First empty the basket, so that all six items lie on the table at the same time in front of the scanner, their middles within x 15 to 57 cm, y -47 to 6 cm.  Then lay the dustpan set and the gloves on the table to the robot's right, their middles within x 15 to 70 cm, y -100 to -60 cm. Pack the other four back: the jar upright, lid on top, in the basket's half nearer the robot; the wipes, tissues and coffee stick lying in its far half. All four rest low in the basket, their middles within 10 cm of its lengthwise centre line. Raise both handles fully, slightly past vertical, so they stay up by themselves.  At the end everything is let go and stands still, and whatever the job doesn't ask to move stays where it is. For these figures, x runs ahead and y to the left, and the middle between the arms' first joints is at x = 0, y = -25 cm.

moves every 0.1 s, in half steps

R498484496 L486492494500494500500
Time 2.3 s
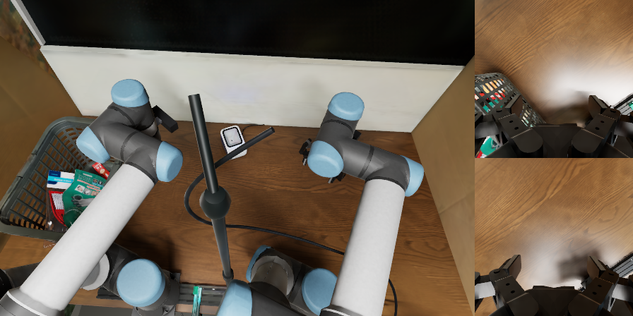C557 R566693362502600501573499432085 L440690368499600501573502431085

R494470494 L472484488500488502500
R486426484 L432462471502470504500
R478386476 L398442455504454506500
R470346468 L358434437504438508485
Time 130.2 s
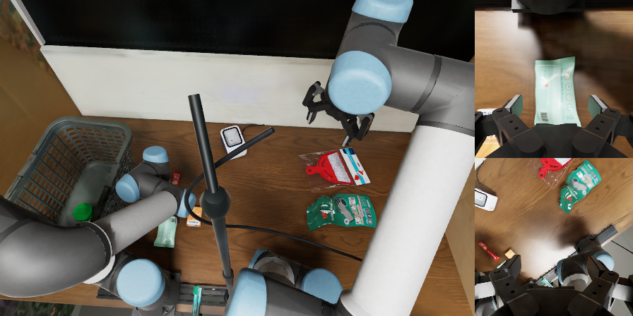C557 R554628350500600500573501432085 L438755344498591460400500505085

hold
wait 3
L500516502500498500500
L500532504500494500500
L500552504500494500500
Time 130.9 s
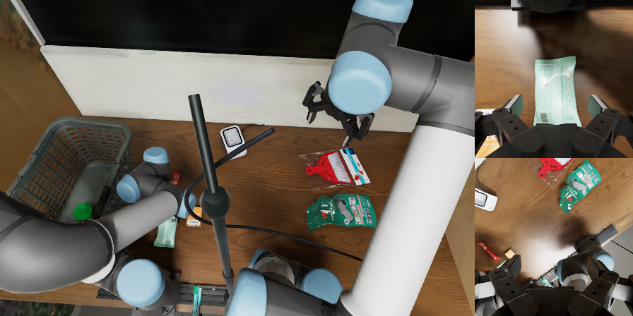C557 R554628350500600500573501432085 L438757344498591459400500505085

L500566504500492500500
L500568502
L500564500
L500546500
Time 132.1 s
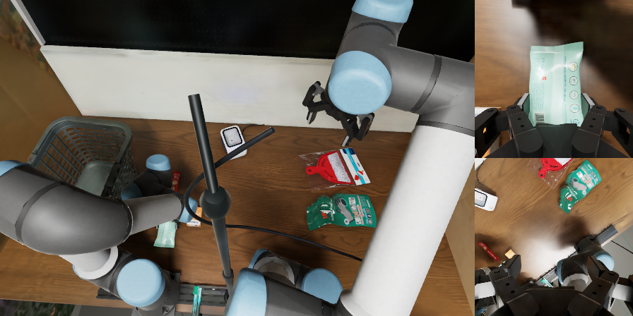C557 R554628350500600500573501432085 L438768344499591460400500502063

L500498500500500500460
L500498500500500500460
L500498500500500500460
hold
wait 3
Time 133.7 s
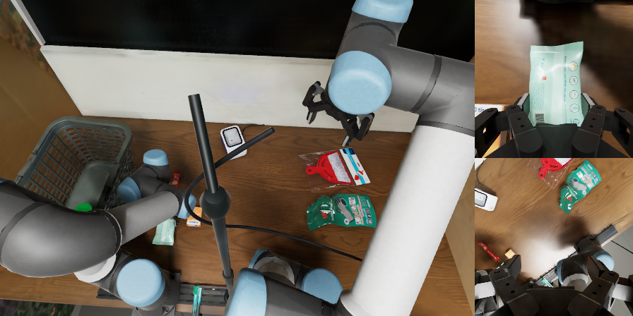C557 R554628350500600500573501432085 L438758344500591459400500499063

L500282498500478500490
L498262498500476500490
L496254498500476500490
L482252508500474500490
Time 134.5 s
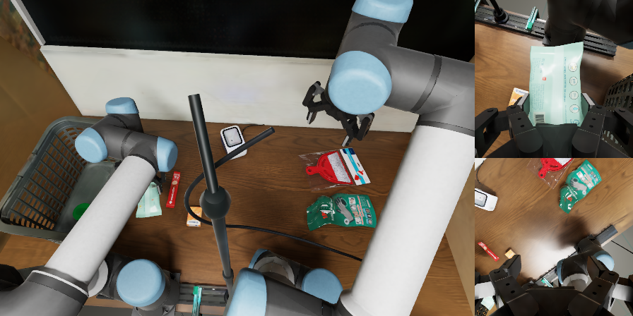C557 R554628350500600500573501432085 L432703349510591461403500475063

L365334599500420500490
L341364615500412500490
L325388627500410500490
L315408635500408500490
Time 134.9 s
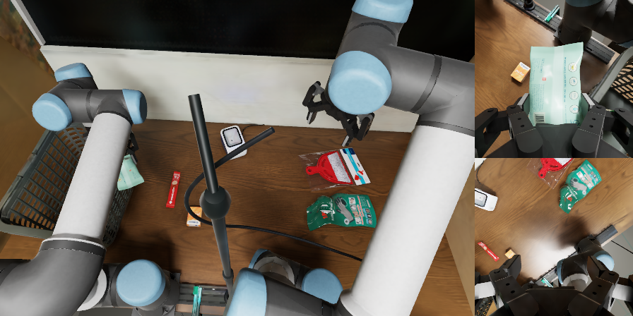C557 R554628350500600500573501432085 L415685362523592467418500443063

L307422642500406500490
L311454637500402500490
L317482635498398500490
L339532617498416498490
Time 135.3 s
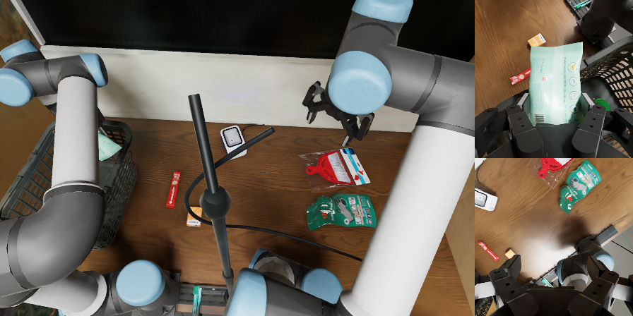C557 R554628350500600500573501432085 L393678379534592478447500415063

L361572601500436498490
L395630577500460498490
L422676557500478500490
L450712534500488500490
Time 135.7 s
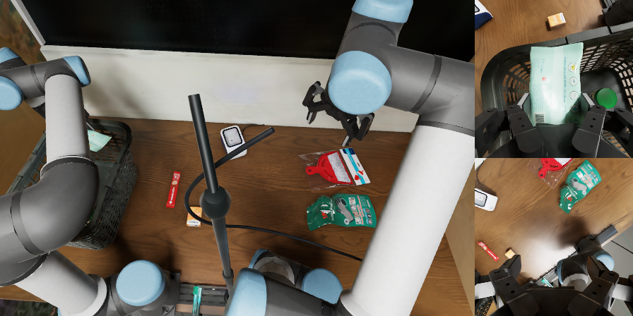C557 R554628350500600500573501432085 L379691389538591486465500406063

L472736518
L486748508
L494754502
L498752498
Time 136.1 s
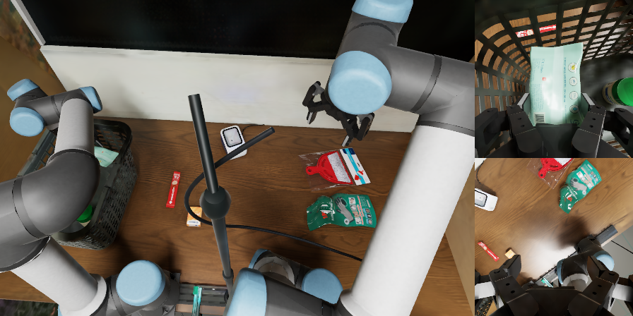C557 R554628350500600500573501432085 L376719392538592487467500406063

L500748496
L502720494
L502692494
L502650494
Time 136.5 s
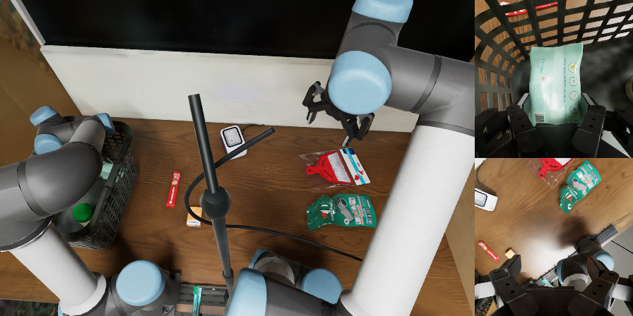C557 R554628350500600500573501432085 L376745392538592487467500406063

L502618494
L502590494
L502572494
L502550496
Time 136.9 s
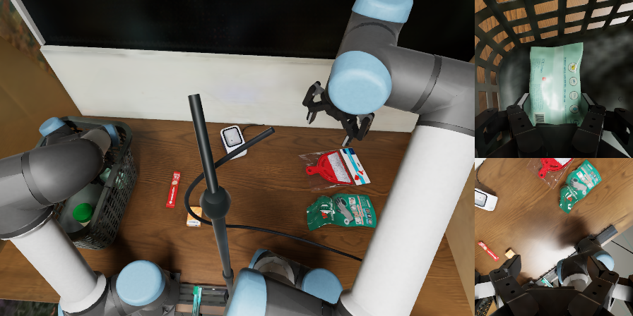C557 R554628350500600500573501432085 L376757392538592487467500406063

L502534496
L502520496498500500516
L502514496498500500516
L502510496498500500516
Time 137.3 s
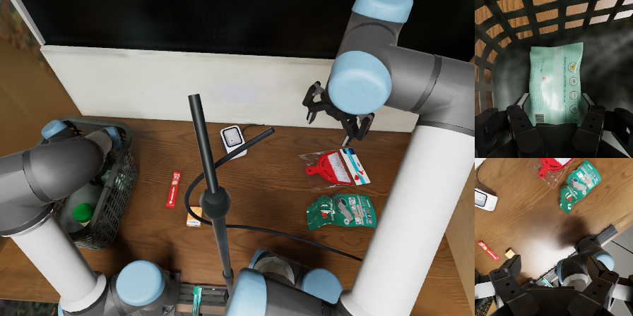C557 R554628350500600500573501432085 L376760391538592487467500406065

L502508496498500500516
L502504498498500500512
hold
hold
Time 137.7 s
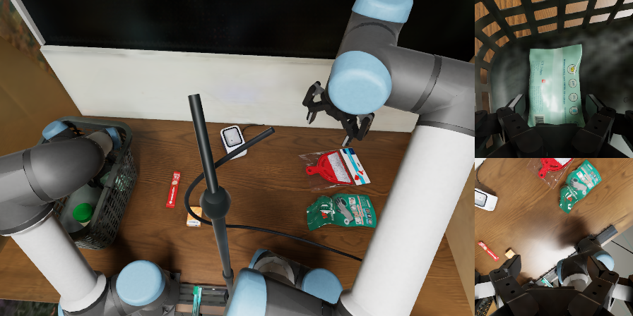C557 R554628350500600500573501432085 L376761391538591486467499405078

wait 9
L498480500
L498460498
L498406498
L498358498
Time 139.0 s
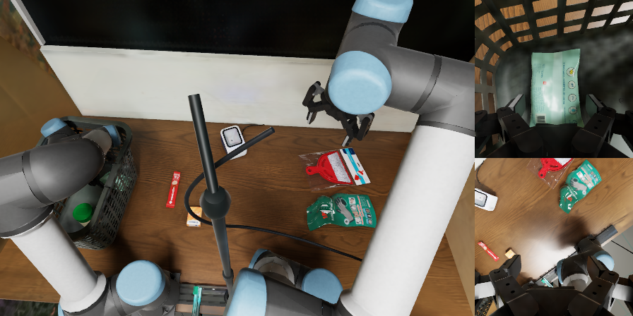C557 R554628350500600500573501432085 L376756391538591486467499406078

L498314498
L498282496
L502264494502500500507
L506254492502500500507
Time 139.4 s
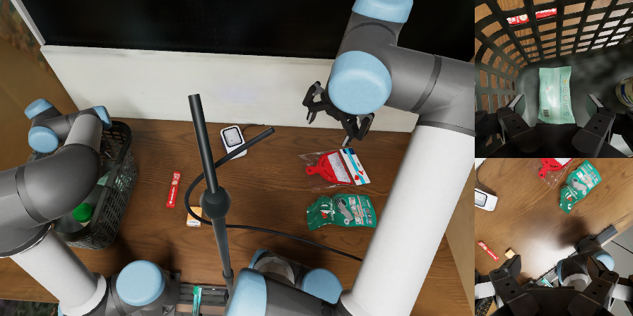C557 R554628350500600500573501432085 L376732391538591486467499406078

L526260484502500500507
L546268476502500500506
L584298461502496504500
L614326449502492510500
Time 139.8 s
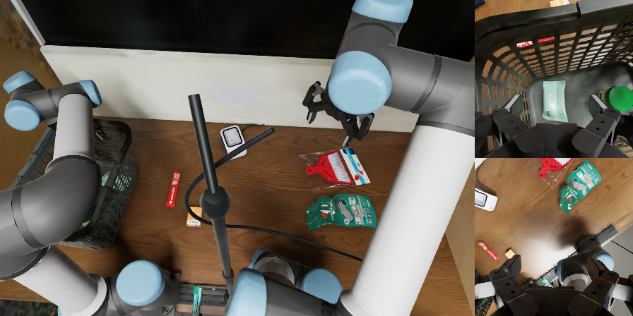C557 R554628350500600500573501432085 L381704389537592487467500405085

L651368435504486514500
L681404423504484518500
L703442412504482520500
L715470406504482522500
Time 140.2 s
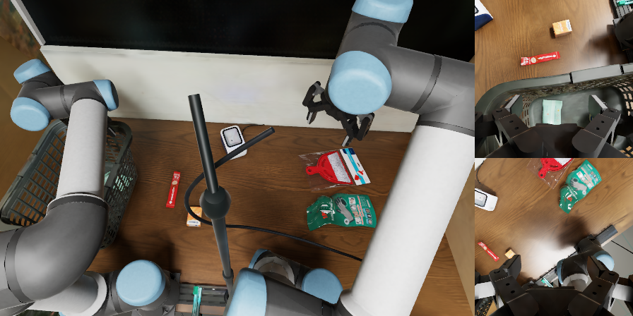C557 R554628350500600500573501432085 L402690381532594490473499404085

L721488402504482522500
L725498400506482522500
L725512400506480522500
L723524400506480522500
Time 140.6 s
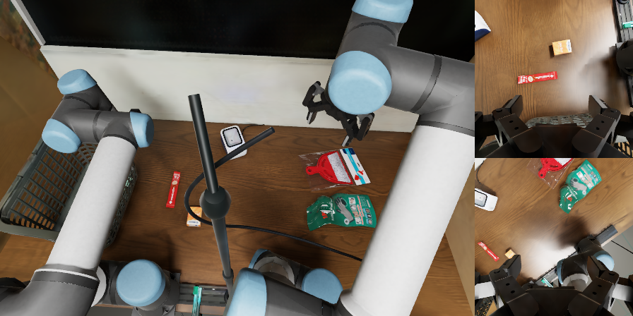C557 R554628350500600500573501432085 L429689370523597494481499402085

L707552408506480522500
L689576415506480522500
L659620429504484518500
L634656439504486514500
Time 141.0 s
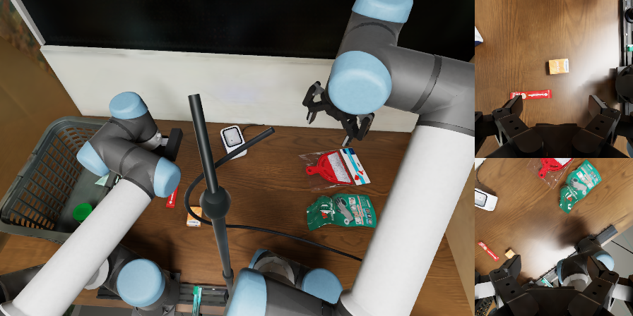C557 R554628350500600500573501432085 L453697360514599498488500401085

L596694457502490510500
L564720470502492508500
L536736480500494508500
L518746488500494506500
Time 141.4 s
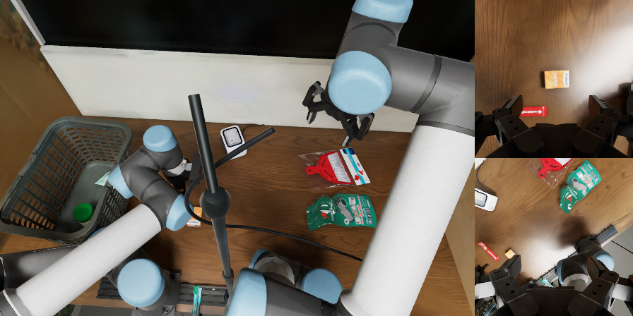C557 R554628350500600500573501432085 L463721356511599500492501400085

L506730490500496506500
L498710492500496506500
L494666492
L494626492
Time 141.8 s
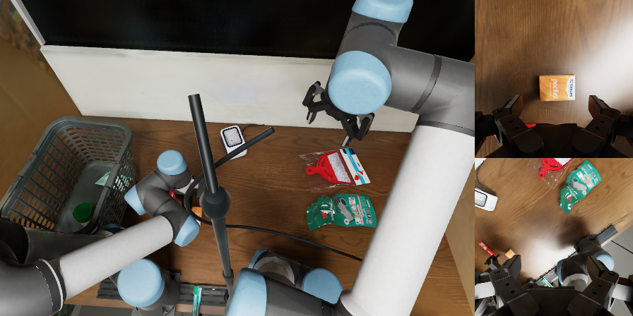C557 R554628350500600500573501432085 L464746356509600500494501400085

L494582494
L494550494
L496528496
L496516496
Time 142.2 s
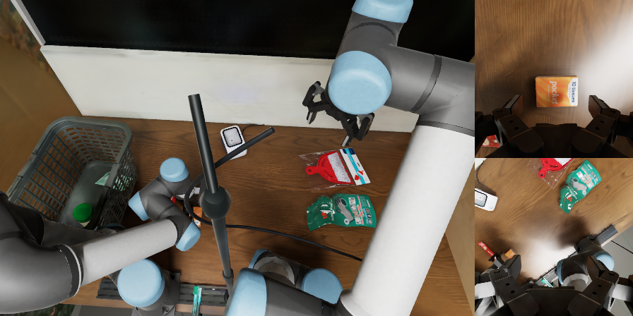C557 R554628350500600500573501432085 L463753356508600500494501400085

L496510496
L496508496
L496506496
L498504498
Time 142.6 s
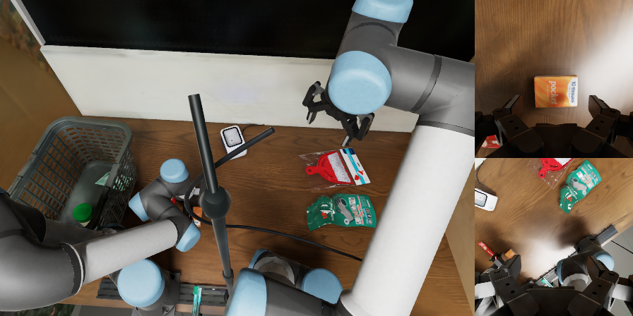C557 R554628350500600500573501432085 L463754355508600500494501400085

hold
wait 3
L500516500500498500500
L498534500500496500500
L498554500
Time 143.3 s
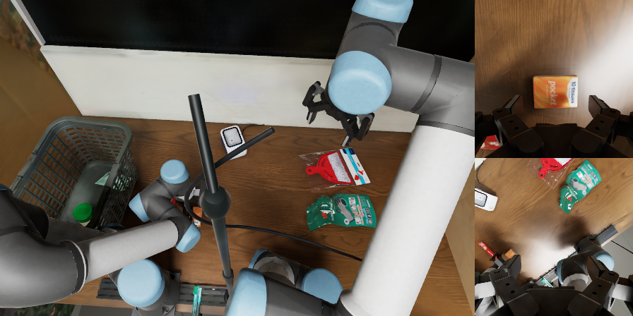C557 R554628350500600500573501432085 L463756355508600500495500400085

L498568498500494500500
L498568498
L498564498
L498546500
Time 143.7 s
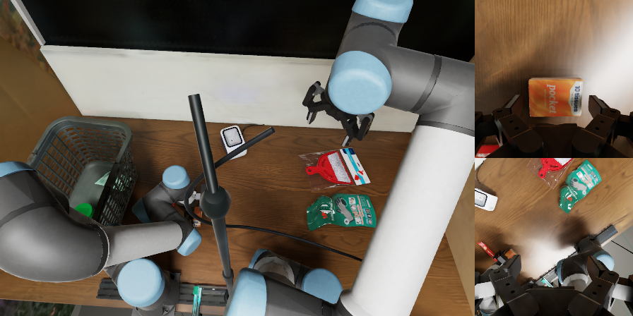C557 R554628350500600500573501432085 L463764355508600500497500400085

L500530500
L500516500500500500460
L500508500500500500460
L500504500500500500460
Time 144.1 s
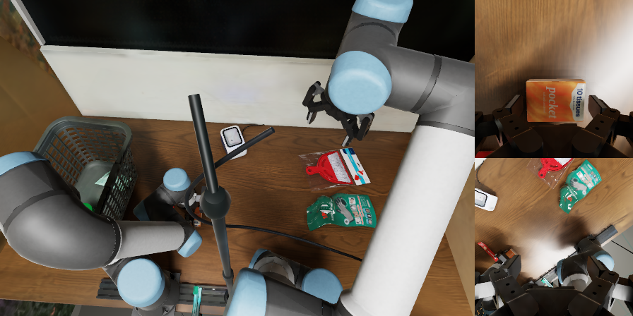C557 R554628350500600500573501432085 L463767355508600500497500400077

hold
L500500500500500500460
L500500500500500500460
L498500500500500500460
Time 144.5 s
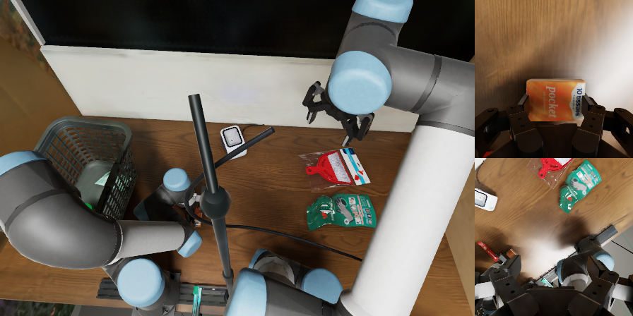C557 R554628350500600500573501432085 L463767355508600500497500400062

L498500500500500500460
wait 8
L498480500
L498460500
L500406500
L500356500500502500490
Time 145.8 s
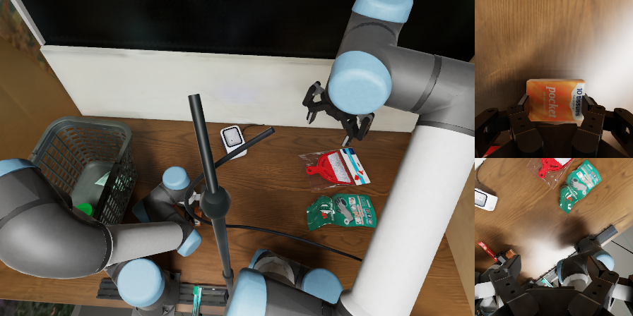C557 R554628350500600500573501432085 L462762355508600500497500400062

L500310500
L500276500500504500490
L498258498
L496246498
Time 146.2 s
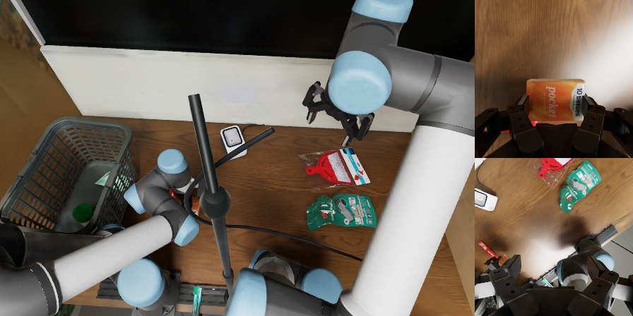C557 R554628350500600500573501432085 L463739355507600500496500400062

L480244502500504498490
L466246506500504498490
L436270516500506498490
L410294527500506498490
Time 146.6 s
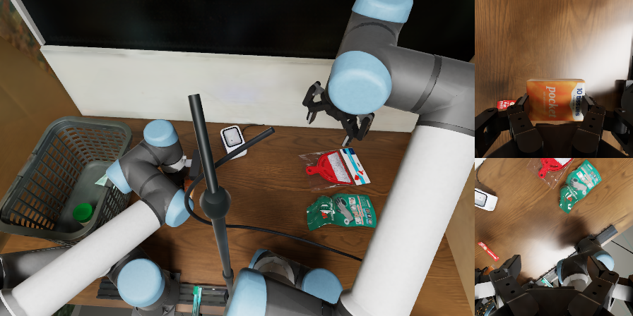C557 R554628350500600500573501432085 L460710357507600499494500400062

L368334543502508500490
L332366555502510500490
L303406568502510500490
L283438574500510498490
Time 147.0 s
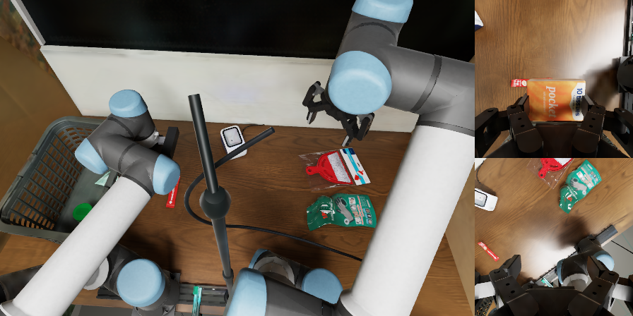C557 R554628350500600500573501432085 L442693363507600499490500400062

L271464578500510498490
L265480580500510498490
L261488582500510498490
L259492582502510500490
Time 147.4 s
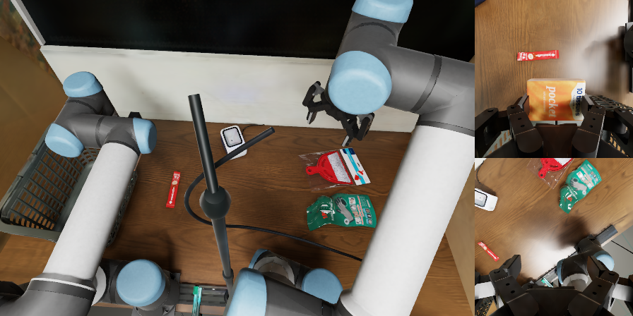C557 R554628350500600500573501432085 L415690373508600499486500401062

L259496584502510500490
L257496584502510500490
L261514582502510500490
L263530582500512500490
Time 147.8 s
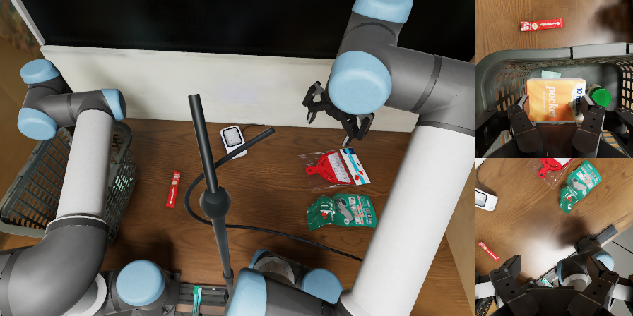C557 R554628350500600500573501432085 L386690384508600499482500402062

L287562572500510500490
L308590563500508500490
L346634551
L376672541
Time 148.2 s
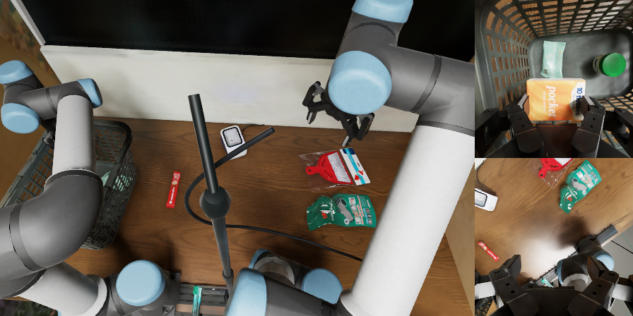C557 R554628350500600500573501432085 L363701392508600498478500402062

L416704527
L446726514
L470734504
L486736498
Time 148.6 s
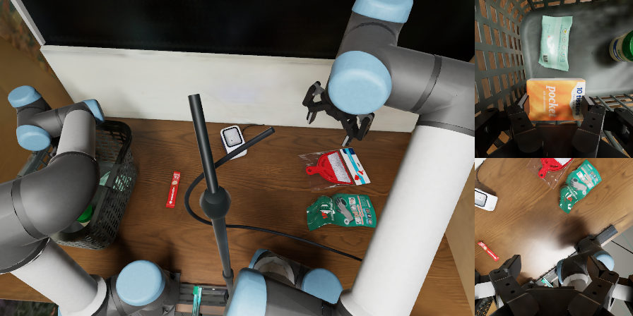C557 R554628350500600500573501432085 L355727395508600498477500403062

L494710496
L496684494
L498644494
L498610494
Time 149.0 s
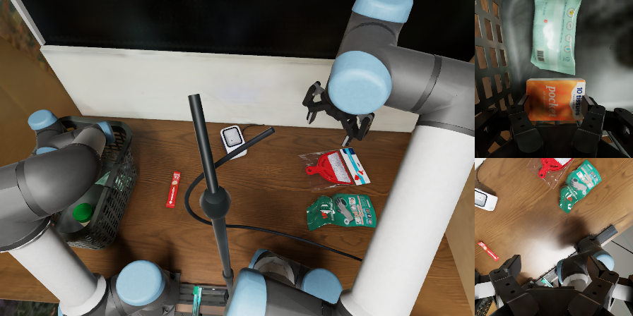C557 R554628350500600500573501432085 L355750395508600498477500403062

L498582496
L498564496
L498542496
L498526496
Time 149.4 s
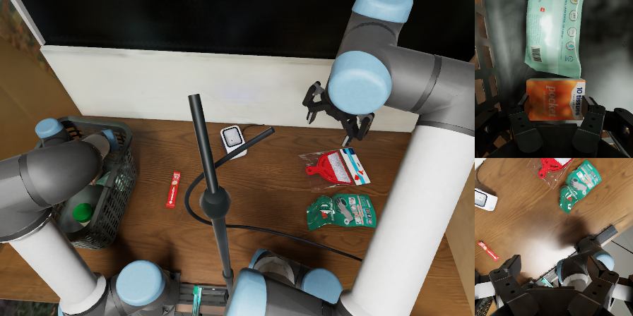C557 R554628350500600500573501432085 L355758395508600498477500403062

L498514498500500500516
L498506498500500500516
L498502498500500500516
L498500498500500500516
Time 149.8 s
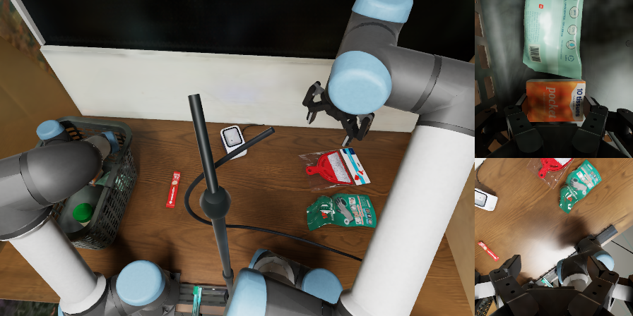C557 R554628350500600500573501432085 L355760395508600498477500403072

L498498498500500500512
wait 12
L500482502
L500462502
L500410502
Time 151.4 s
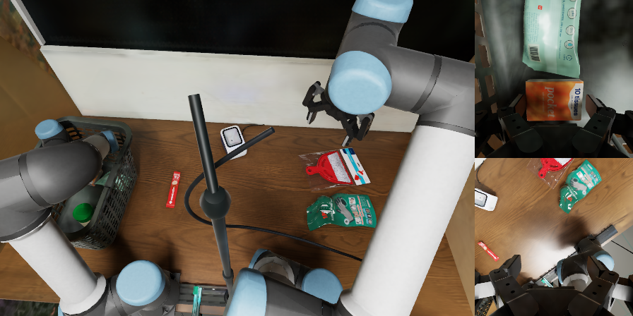C557 R554628350500600500573501432085 L355758395508600498477500403078

L500364502
L500320502
L500290500
L504272498500500500470
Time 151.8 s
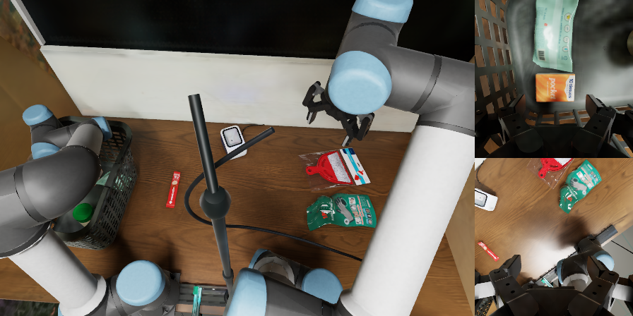C557 R554628350500600500573501432085 L355739395508600498477500403078

L506262496500500500470
L528266494500500500470
L548270490
L584300485498520496485
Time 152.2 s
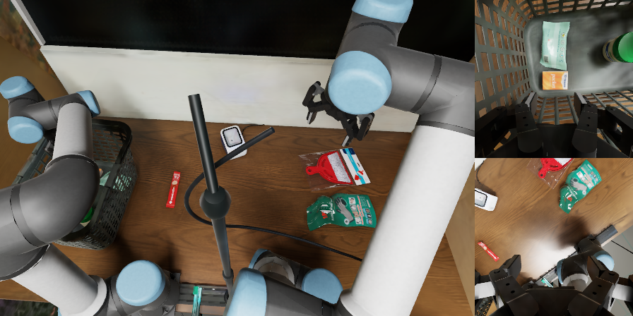C557 R554628350500600500573501432085 L357711395508600498477500403048

L614326481494540494500
L656366475492568490500
L688400469488588488500
L712434464486598486500
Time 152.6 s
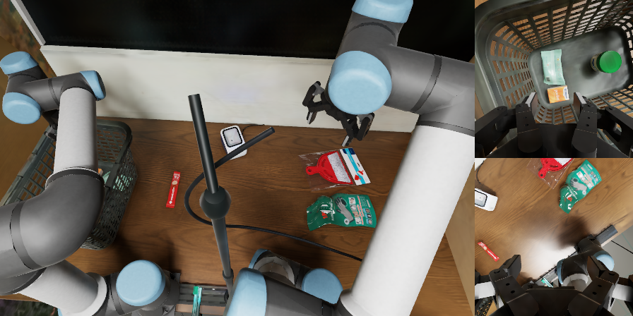C557 R554628350500600500573501432085 L374693392510599493455498411048

L728462462486602486500
L736482460486602486500
L740496458486602486500
L736522458484606486500
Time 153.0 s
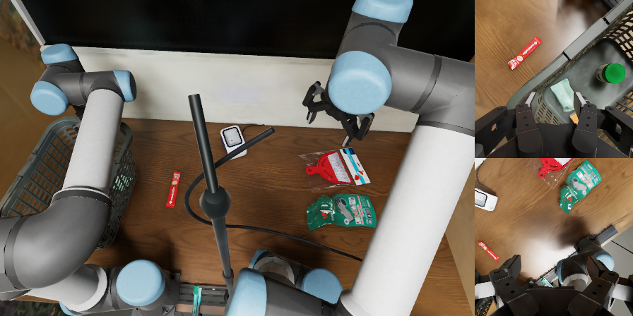C557 R554628350500600500573501432085 L401689388510598483422498437048

L732542458484612486500
L706578462484600488500
L680606465486588490500
L642648471488568494500
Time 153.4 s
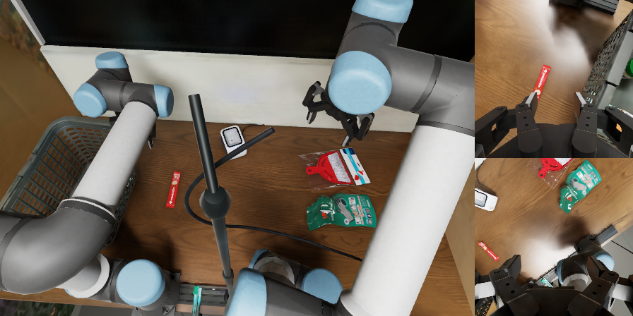C557 R554628350500600500573501432085 L427697384506596474403499475048

L610682477490552496500
L572712483492538498500
L544730488494530498500
L524740492494526498500
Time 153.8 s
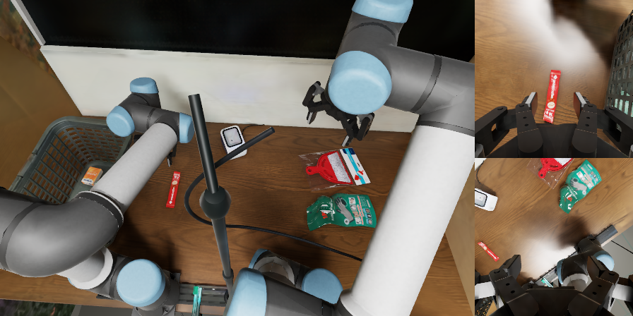C557 R554628350500600500573501432085 L437720383502595470400500493048

L512744492494524500500
L504724492494520500500
L502704492496518500500
L500660492496514500500
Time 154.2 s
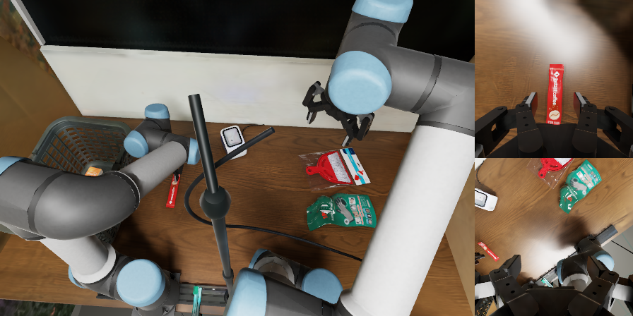C557 R554628350500600500573501432085 L438746383500595469400500502048

L500624492496510500500
L500582494498508500500
L500550494
L500528494
